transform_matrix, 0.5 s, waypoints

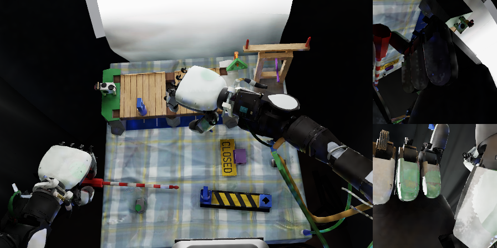R 485 54 138, -40 62 -67, -63 -72 -29, 40, tips 51 109 67, 58 47 73, 29 84 -6, 46 77 -14, 60 74 -27. L 341 271 94, -3 -41 -91, 100 -10 1, 18, tips 25 -92 77, 28 -52 82, 19 -76 9, 36 -75 -1, 51 -74 -12. Camera 165 -7 924, 36 6 -93, 1 -100 -6
right matrix: 0.666 -0.627 -0.404 0.485 -0.302 -0.723 0.622 0.054 -0.681 -0.292 -0.671 0.138; gripper: 0.040; thumb: 0.051 0.109 0.067; index: 0.058 0.047 0.073; middle: 0.029 0.084 -0.006; ring: 0.046 0.077 -0.014; little: 0.060 0.074 -0.027
left matrix: 0.094 0.995 -0.033 0.341 0.909 -0.099 -0.405 0.271 -0.407 0.008 -0.914 0.094; gripper: 0.018; thumb: 0.025 -0.092 0.077; index: 0.028 -0.052 0.082; middle: 0.019 -0.076 0.009; ring: 0.036 -0.075 -0.001; little: 0.051 -0.074 -0.012

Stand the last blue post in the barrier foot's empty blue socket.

right matrix: 0.606 -0.666 -0.435 0.559 -0.406 -0.729 0.551 0.131 -0.685 -0.157 -0.712 0.153; gripper: 0.046; thumb: 0.051 0.108 0.067; index: 0.058 0.048 0.073
left matrix: 0.093 0.995 -0.033 0.341 0.909 -0.099 -0.406 0.271 -0.407 0.008 -0.913 0.094; gripper: 0.000
